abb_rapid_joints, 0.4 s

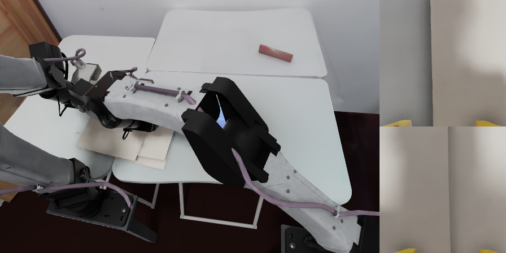R joints 72 148 132 -64 33 71, 251 203 35, 56 -4 -83, -4 -100 2, 32. L joints 27 83 36 -18 13 26, 285 380 33, 48 0 -88, -3 -100 -2, 32. Camera -77 -30 554, 51 17 -84, 20 -98 -8
T_ROB_R: MoveAbsJ [71.5,148.1,131.6,-64.2,33.3,70.8], vmax, fine, tool0;
T_ROB_R: g_MoveTo 31.9;
T_ROB_L: MoveAbsJ [26.9,82.6,36.0,-17.6,13.0,25.7], vmax, fine, tool0;
T_ROB_L: g_MoveTo 32.2;

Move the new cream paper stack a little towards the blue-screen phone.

T_ROB_R: MoveAbsJ [72.0,149.2,132.4,-64.0,34.5,71.3], vmax, fine, tool0;
T_ROB_R: g_MoveTo 31.6;
T_ROB_L: MoveAbsJ [27.7,83.6,35.8,-17.4,14.9,26.3], vmax, fine, tool0;
T_ROB_L: g_MoveTo 32.4;
